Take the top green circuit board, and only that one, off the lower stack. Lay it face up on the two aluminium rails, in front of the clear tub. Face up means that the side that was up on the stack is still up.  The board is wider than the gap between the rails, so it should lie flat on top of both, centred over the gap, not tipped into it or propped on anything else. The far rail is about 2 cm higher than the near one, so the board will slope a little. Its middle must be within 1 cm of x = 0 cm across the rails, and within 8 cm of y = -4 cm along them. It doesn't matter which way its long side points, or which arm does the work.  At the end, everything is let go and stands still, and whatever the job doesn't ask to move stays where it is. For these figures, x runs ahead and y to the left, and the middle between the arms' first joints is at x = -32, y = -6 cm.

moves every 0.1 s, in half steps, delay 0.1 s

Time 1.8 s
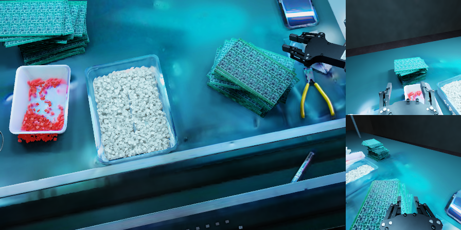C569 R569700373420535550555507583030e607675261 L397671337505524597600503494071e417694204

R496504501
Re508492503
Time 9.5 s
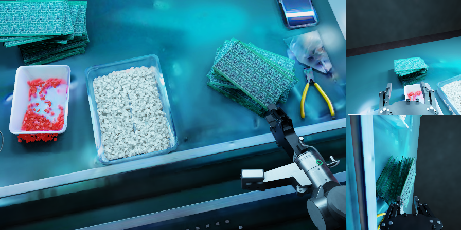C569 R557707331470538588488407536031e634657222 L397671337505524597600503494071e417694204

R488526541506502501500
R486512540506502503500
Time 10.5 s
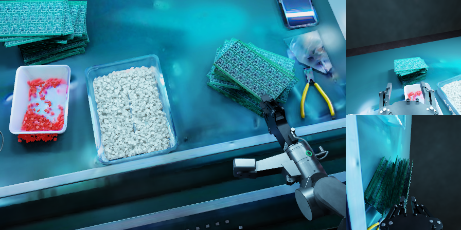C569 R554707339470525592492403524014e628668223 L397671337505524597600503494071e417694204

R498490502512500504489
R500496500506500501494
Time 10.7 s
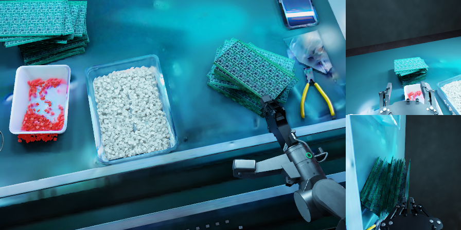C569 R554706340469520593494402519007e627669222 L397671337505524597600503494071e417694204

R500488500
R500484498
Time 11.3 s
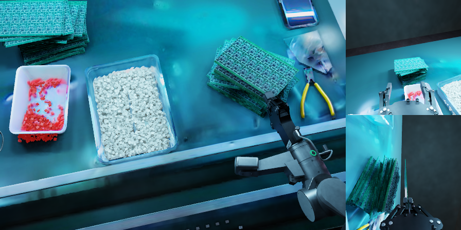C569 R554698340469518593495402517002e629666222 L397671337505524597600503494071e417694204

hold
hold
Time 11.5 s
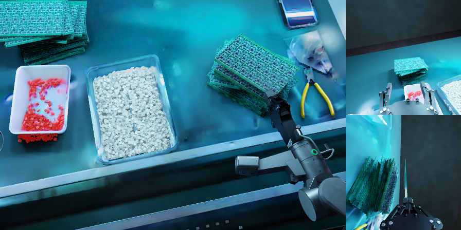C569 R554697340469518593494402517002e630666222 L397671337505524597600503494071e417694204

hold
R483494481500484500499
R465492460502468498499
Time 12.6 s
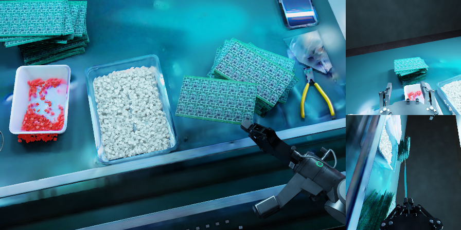C569 R537697319424516564486401507002e636647228 L397671337505524597600503494071e417694204

R468512459504464499499
R466512459504464499499
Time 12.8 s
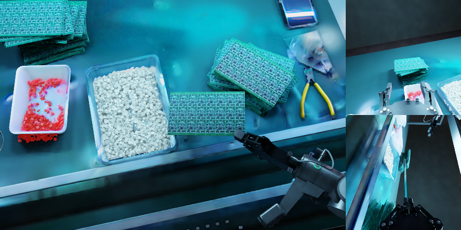C569 R533698313416516552484401504002e636648228 L397671337505524597600503494071e417694204

R465512462504466501499
R463512462504464501499
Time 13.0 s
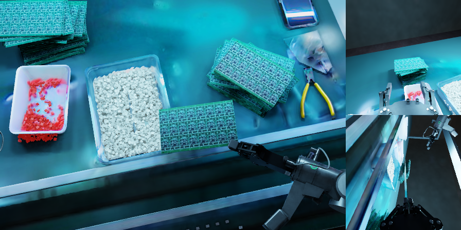C569 R529700308410517541482402501002e635651229 L397671337505524597600503494071e417694204

R465514466504464501499
R462514468506466501499
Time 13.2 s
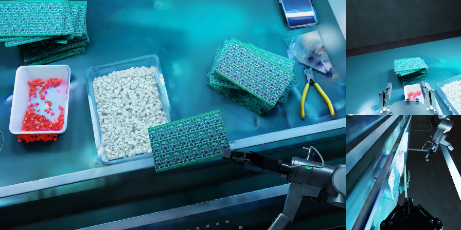C569 R525702303405517528482402498002e633656229 L397671337505524597600503494071e417694204

R460518470506466501499
R460522470504464501499
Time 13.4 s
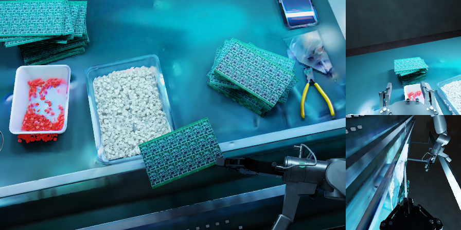C569 R522705298403517515482402494002e631662231 L397671337505524597600503494071e417694204

R475510488502480500499
R477508494502484502499
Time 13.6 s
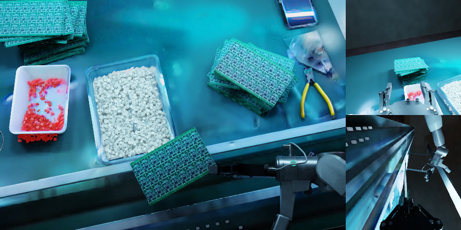C569 R518707295402517505482402491002e627667234 L397671337505524597600503494071e417694204

R474516484502478500499
R472518486502478500499
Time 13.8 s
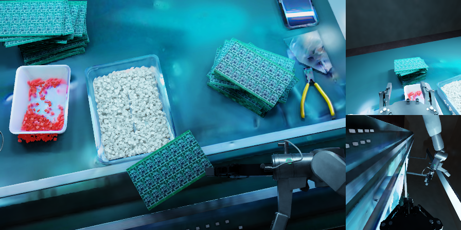C569 R516709294402517498483402490002e625670236 L397671337505524597600503494071e417694204

R482506495502488502499
R486506498502490502499e490502529
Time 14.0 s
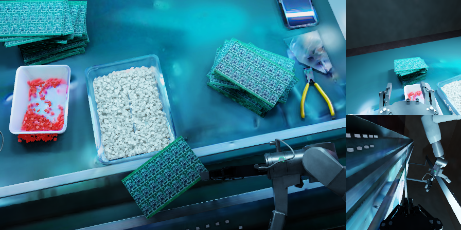C569 R514710292402517491484402488002e622673238 L397671337505524597600503494071e417694204

R487510494502488500499e489498533
R488512496502488498499
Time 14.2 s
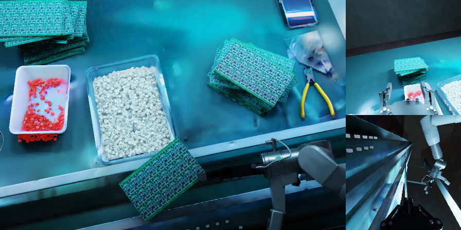C569 R513711291402517488485402487002e621673241 L397671337505524597600503494071e417694204

R488508498500490500499
R486508498500490500499
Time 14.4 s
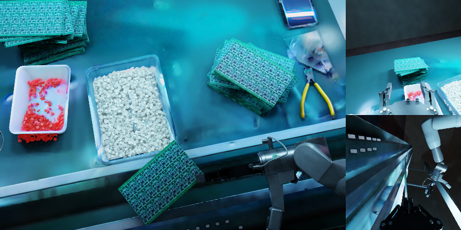C569 R512712291403517485485402486002e621673243 L397671337505524597600503494071e417694204

R488508496502490500499
R488506496502492500499e492492527
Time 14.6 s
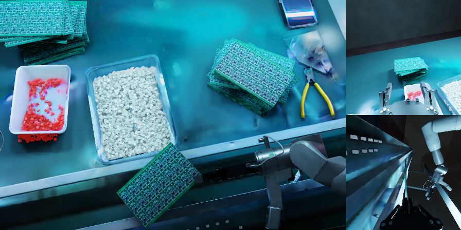C569 R511714290404518481485402485002e619674245 L397671337505524597600503494071e417694204

R490504499e498488526
hold
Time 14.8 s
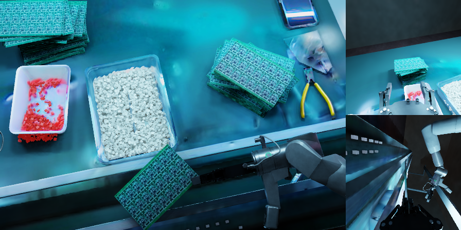C569 R510714290404517478486402485002e618674247 L397671337505524597600503494071e417694204

hold
hold
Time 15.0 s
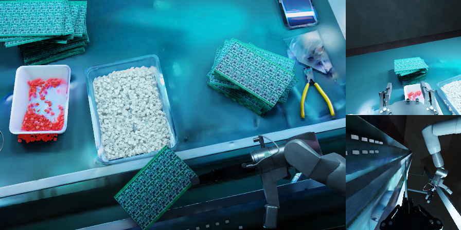C569 R509714290404518478486402485002e618673248 L397671337505524597600503494071e417694204

hold
R502508502
R500516502
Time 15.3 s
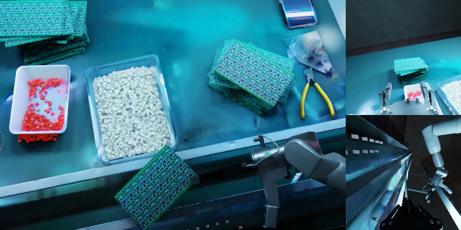C569 R510715290404518478485402484002e618673248 L397671337505524597600503494071e417694204

R498520502
R496512499
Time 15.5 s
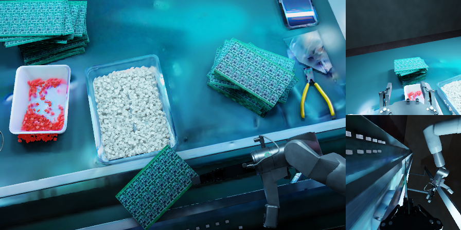C569 R510717290404518478485402484002e618674248 L397671337505524597600503494071e417694204

R498510500e498494514
R498510500e498492516
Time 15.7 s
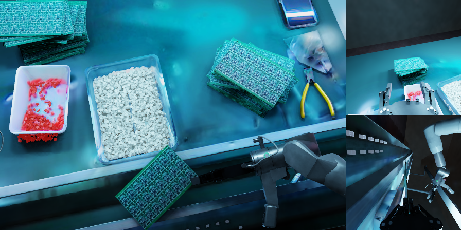C569 R510718290404518478486402485002e617674249 L397671337505524597600503494071e417694204

R502508500500498500514
R500502500500498500511
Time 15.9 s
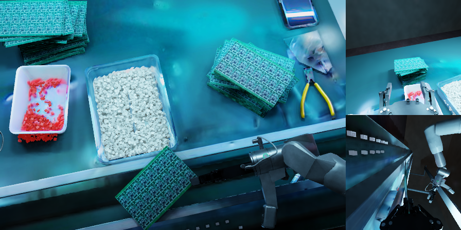C569 R510719290404517478486402485003e617673250 L397671337505524597600503494071e417694204

R498500500500498500508
hold
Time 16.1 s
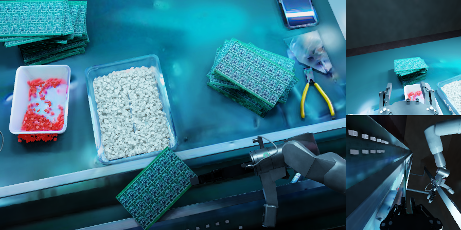C569 R510719290404517478486402484012e617673250 L397671337505524597600503494071e417694204

hold
hold
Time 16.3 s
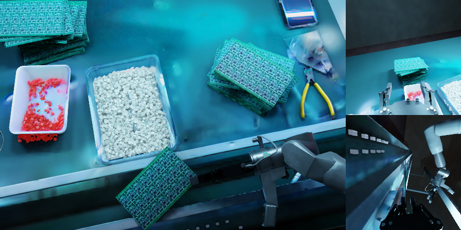C569 R510719290404517477486402484012e617673250 L397671337505524597600503494071e417694204

R498502498500500500515
R500504500500500500515
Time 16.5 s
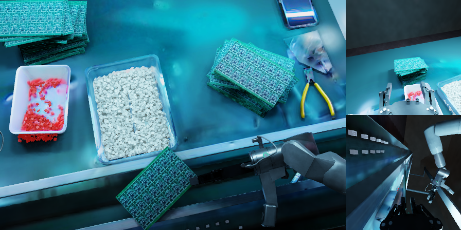C569 R510719290404517477486402484014e617673250 L397671337505524597600503494071e417694204

R500506500500500500526
R500506500500500500518
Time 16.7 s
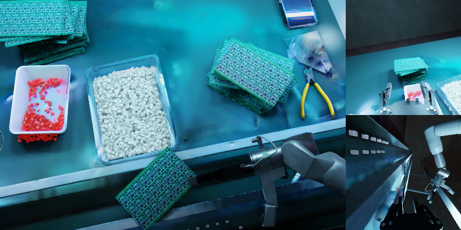C569 R510719290404517477486402484028e617673251 L397671337505524597600503494071e417694204

R500506500500500500526
R500504500500500500517
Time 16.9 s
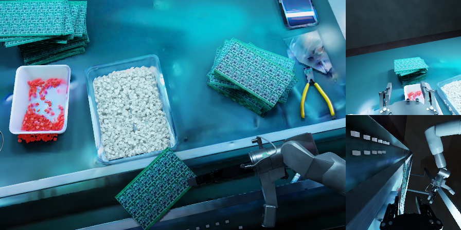C569 R510720290404517477486402485043e616673251 L397671337505524597600503494071e417694204

R500502502500500500510
Re503492507
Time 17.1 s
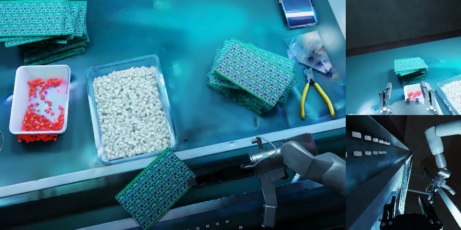C569 R510720290404518477486402485056e616673251 L397671337505524597600503494071e417694204

Re503492507
hold
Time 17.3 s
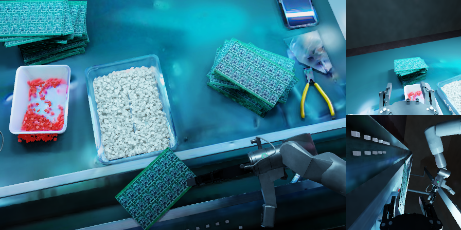C569 R509720290404517477486402485056e616673251 L397671337505524597600503494071e417694204

R525500508
R547502509
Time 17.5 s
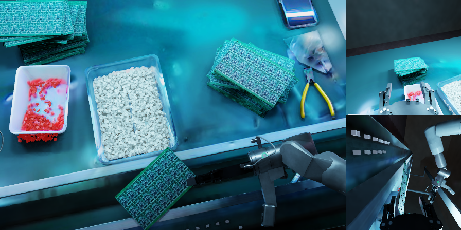C569 R510720290404517477486402485056e617672251 L397671337505524597600503494071e417694204

R564482516
R568458518
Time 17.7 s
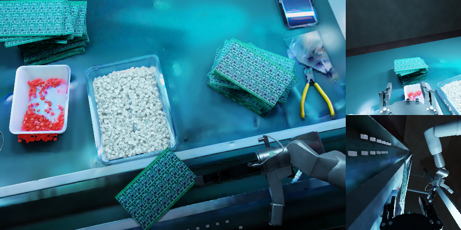C569 R515719291404517477486402485056e619670251 L397671337505524597600503494071e417694204

R560424517
R549400513
